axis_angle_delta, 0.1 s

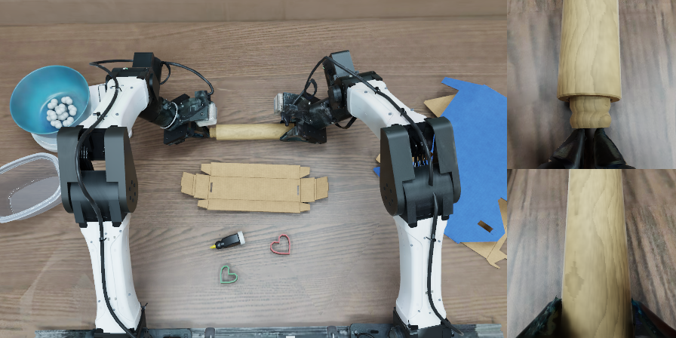R 451 -49 21, -1 70 -72, 100 0 -2, 36. L 453 136 18, -2 -63 -78, -100 0 3, 5. Camera 26 22 900, 36 0 -93, -2 -100 -1

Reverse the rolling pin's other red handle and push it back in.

right position: -0.2 0.3 -0.2; rotation: 0.67 0.62 0.41 1.1; gripper: 2.6
left position: -0.2 -1.0 1.2; rotation: -0.96 -0.17 -0.22 2.4; gripper: 0.4
